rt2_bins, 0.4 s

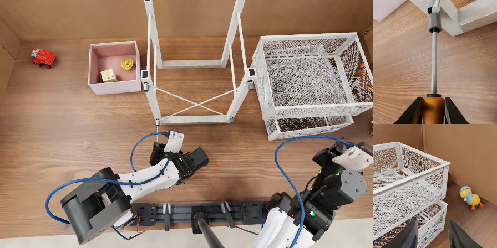R 175 -405 259, 74 -64 -19, -65 -76 0, 29. L 230 140 72, 66 43 -61, -1 -81 -58, 20. Camera 19 47 893, 33 -1 -94, -2 -100 0

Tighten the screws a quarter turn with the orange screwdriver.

0 128 128 128 128 128 128 181 128 128 128 156 128 129 255
